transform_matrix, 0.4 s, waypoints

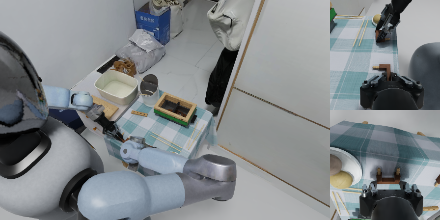R 389 -50 13, 54 9 -83, -17 98 0, 61. L 340 118 15, 2 -67 -74, -100 -3 0, 11. Camera -26 -387 1001, 53 33 -78, 52 -86 0
right matrix: -0.821 -0.175 0.544 0.389 -0.147 0.985 0.095 -0.050 -0.552 -0.002 -0.834 0.013; gripper: 0.061
left matrix: 0.028 -0.999 0.020 0.340 -0.741 -0.035 -0.671 0.118 0.671 0.004 -0.742 0.015; gripper: 0.011

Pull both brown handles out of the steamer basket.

right matrix: -0.825 -0.174 0.537 0.389 -0.148 0.985 0.091 -0.050 -0.545 -0.005 -0.838 0.010; gripper: 0.075
left matrix: 0.027 -0.999 0.022 0.339 -0.743 -0.035 -0.668 0.119 0.669 0.002 -0.743 0.012; gripper: 0.024
